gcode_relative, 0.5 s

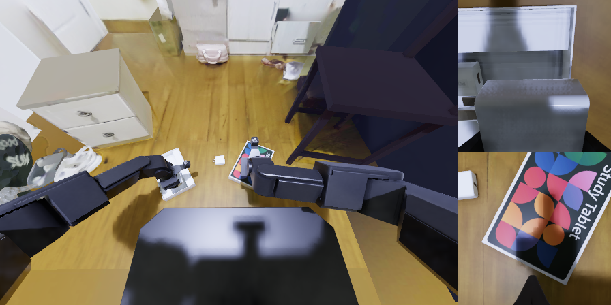R 471 -67 208, 43 1 -90, 0 -100 -1, 0. L 446 287 98, -1 -1 -100, -88 -48 1, 55. Base. Camera 217 26 761, 50 0 -86, 0 -100 0

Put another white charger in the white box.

T2 G91 G1 X-0.1 Y13.2 Z-9.2 A0.6 B-0.1 C1.3 S44.2
